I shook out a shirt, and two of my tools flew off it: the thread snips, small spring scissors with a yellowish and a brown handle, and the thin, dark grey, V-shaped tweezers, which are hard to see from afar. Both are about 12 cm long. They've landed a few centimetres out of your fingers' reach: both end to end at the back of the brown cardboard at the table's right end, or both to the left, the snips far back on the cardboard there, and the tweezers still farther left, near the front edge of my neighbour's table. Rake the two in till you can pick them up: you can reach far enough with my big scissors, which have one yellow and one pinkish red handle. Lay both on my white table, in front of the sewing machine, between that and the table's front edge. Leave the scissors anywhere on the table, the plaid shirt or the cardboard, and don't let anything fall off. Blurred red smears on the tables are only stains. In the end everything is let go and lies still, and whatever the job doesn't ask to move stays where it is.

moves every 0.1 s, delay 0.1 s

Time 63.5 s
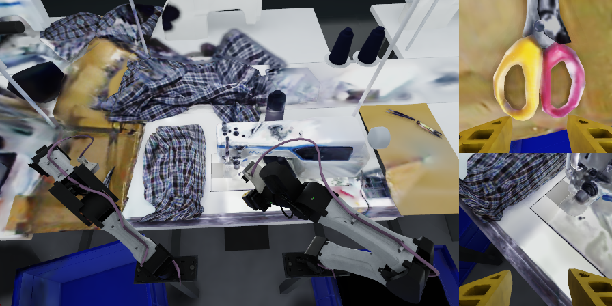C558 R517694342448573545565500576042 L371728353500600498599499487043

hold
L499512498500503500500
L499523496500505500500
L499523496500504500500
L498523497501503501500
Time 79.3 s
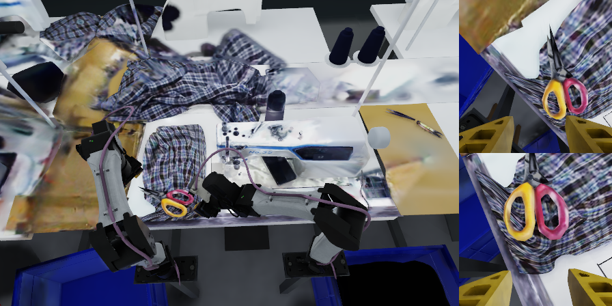C558 R472718344435571526538502592042 L418694349491599513561496579040

R460512509503495505500 L470484514504518509500
R465511509503496505500 L470485515505519509500
R469508509503497505500 L471485516505518508500
R476502507503498505500 L479490514504514506500
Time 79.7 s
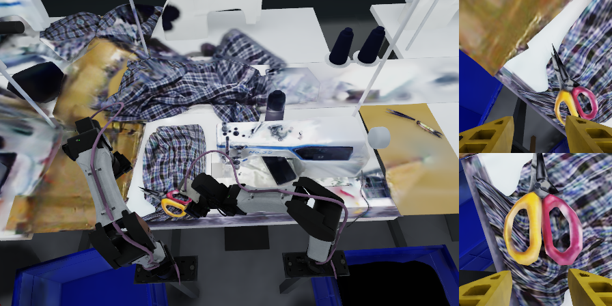C558 R463725346434571524535501593042 L410689350486597518572498570040

R479501506503498505500 L483491515504513505500
R481501506502498505500 L485493515504512505500
R481503507502498504500 L483492515505511505500
R483504506502499503500 L484492515505509505500
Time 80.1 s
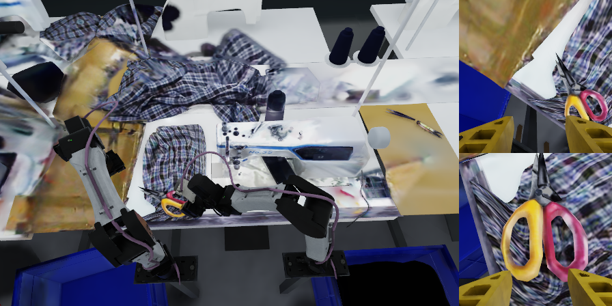C558 R460728347432569524535501594042 L407686351485597520578499562040

R484503506502499503500 L485492515505508504500
R485502506502499503500 L486493516505508504500
R485502506502499503500 L486494515504507504500
R485503506502499503500 L486494515504507504500
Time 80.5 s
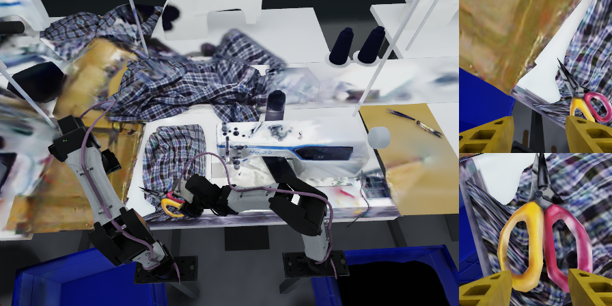C558 R458730348432569524535501594042 L404685352484596523581500558040

R487501505502499503500 L487494514504506503500
R489499504502499503500 L489496513504504503500
R490497503502499502500 L492497513504503502500
R491497503 L493498512503502502500
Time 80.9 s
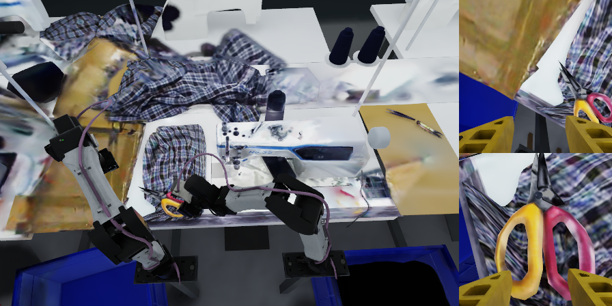C558 R457731348432569524535501594042 L403684353484596524583500555040

R491497503 L493498512503502502500
R492499503 L493498512503502502500
R494500502 L494498511503501502500
R496500501 L496498507
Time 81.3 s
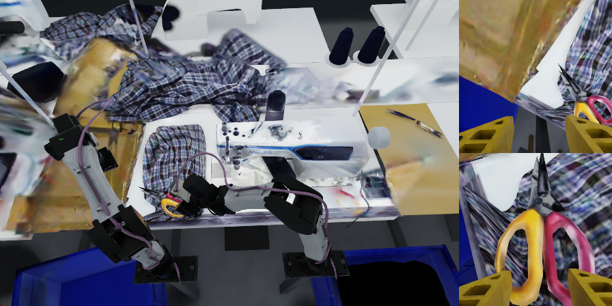C558 R455730349431568525534501594042 L402684355483595526584500554040

R498499501 L498498504
R498499501 L499499502
hold
hold
